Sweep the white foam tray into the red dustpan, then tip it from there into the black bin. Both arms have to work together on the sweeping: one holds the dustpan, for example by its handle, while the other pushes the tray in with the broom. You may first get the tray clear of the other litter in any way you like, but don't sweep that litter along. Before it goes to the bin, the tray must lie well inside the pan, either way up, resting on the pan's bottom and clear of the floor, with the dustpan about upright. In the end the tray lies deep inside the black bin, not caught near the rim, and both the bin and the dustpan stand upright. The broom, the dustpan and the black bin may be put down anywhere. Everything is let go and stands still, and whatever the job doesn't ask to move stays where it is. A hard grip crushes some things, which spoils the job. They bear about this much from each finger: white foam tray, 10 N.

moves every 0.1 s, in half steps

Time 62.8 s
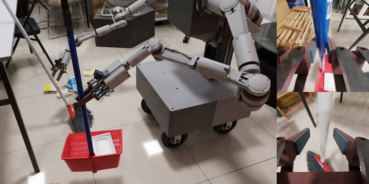C535 R371712591470556423414519548053e477647680 L453630422420553471464497593019e593603403 E500565

R511488523500500500505 L491474482
R511488523 L493476483505498504490
R510488520 L493476485
R510490520 L493478483
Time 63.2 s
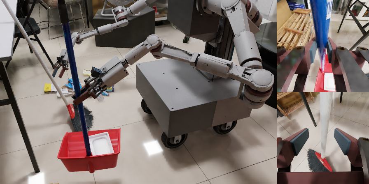C535 R374710596470556423414519548056e479648687 L451626418420552471464496593019e593599402 E500565

R512490521 L493476485
R514488522 L493474485504500501490
R514488522 L491474484
R514490522 L492476480
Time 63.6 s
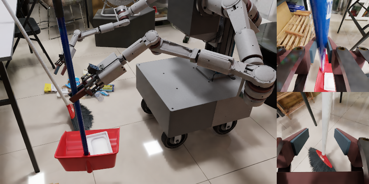C535 R376707600470556423414519548056e482649693 L450621415420553472466497594019e593595401 E500565

R514490522e518510521 L493476485505498504490
R512492521e517508519 L495478485
R506492513 L495484490
R507494511500500500505 L496486492e501482496
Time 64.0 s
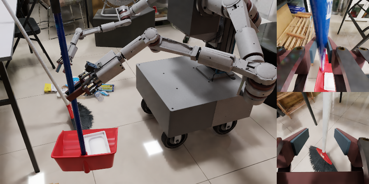C535 R378706603470557423414519548056e484650696 L449618413419552473466496594019e594593401 E500565

R509494512500500500505 L496486492e501480496
R511494512 L495484490
R509494512 L494486492504500501490
R507496511 L496488492
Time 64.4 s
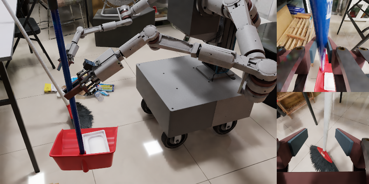C535 R381704606470556423414519548059e486650700 L448615411419552474467496594019e594590400 E500565

R507496509 L497488490
R506498508 L496490494
R506498508 L498490495
R506496506 L498490495
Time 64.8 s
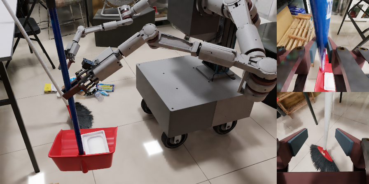C535 R382703607470557423414519548059e487651702 L448613409419552474467496594019e593589400 E500565

R504498506 L498492495
R504498508 L497492497
R504498506 L498492495
R504498506 L498492495
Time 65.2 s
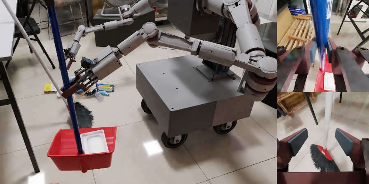C535 R383702608470557423414519548059e488651704 L447612409419552474467496594019e593588400 E500565

R504496506 L497492497
R504496506 L497492497
R504498508 L498492495
R504498508 L498490495506500502490
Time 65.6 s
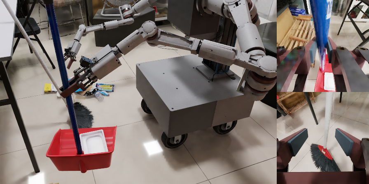C535 R384702610470557423414519548059e489651705 L447611408419553474468496595019e593587400 E500565

R504498506 L498490495
R503498503 L499494496
hold
hold
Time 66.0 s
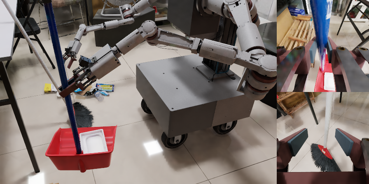C535 R384701610470557423414519548059e489651706 L446610407419553475468495595019e593587400 E500565

hold
hold
hold
hold
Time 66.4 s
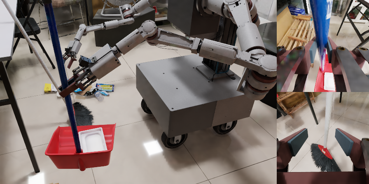C535 R384701610470557423414519548059e489651706 L446610407419553475467494594019e594587400 E500565

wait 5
B498503506
B497506511
B495508516
B494509519
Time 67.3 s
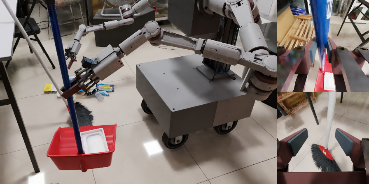C535 R385701607471557423414519547059e489651704 L450610404419552474466494594019e597587399 E500565

B493509521
B493509521
B493509521
B493509521
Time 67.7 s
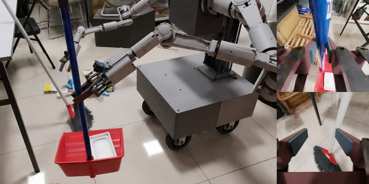C535 R387701597474557422412519543059e487651698 L459610397420552471462494592019e607587398 E500565

B493509521
B493509521
B493509521
B493509521
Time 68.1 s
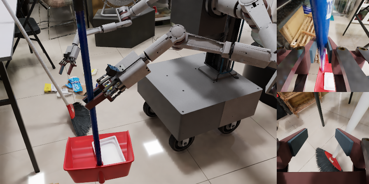C535 R389701589477557421410519540059e485651694 L468610392421552468459494591019e615587397 E500565

B493509521
B493509521
B493509521
B493509521
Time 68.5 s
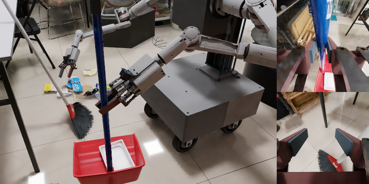C535 R392701578480557420409519536060e483651687 L480610385423552465455494589019e626587397 E500565

B493509521
B493509521
B493509521
B493509521
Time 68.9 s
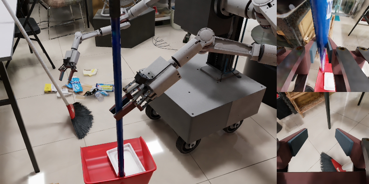C535 R395701569483557419407519533060e482651682 L490610379424552462452494587019e636587397 E500565

B493509521
B493510521
B493510521
B493510521
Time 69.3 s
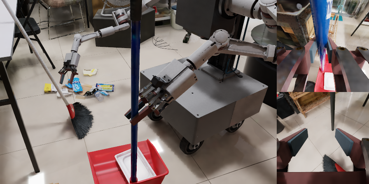C535 R398701560486557419406519529060e481651676 L501610374426552459448494585019e646587398 E500565

B493509521
B493509521
B493509521
B493509521
